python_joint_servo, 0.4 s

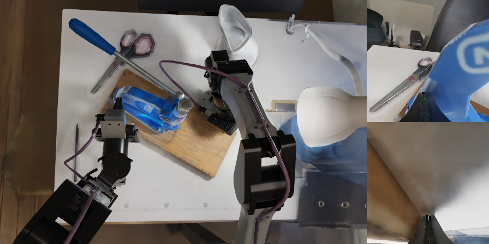R joints 6 133 95 -76 18 -42, 341 -246 16, -34 -34 -88, 77 -64 -5, 0. L joints -37 117 29 79 -32 -14, 390 51 92, 99 -7 -15, -5 -99 14, 0. Camera 212 26 1004, 14 -14 -98, -2 -99 14
right.servo_j([0.100, 2.317, 1.662, -1.320, 0.306, -0.727])
right.gripper.move(0.000)
left.servo_j([-0.646, 2.046, 0.500, 1.372, -0.565, -0.241])
left.gripper.move(0.000)

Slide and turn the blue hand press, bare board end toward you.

right.servo_j([0.105, 2.311, 1.617, -1.418, 0.225, -0.728])
left.servo_j([-0.609, 2.033, 0.551, 1.391, -0.409, -0.233])
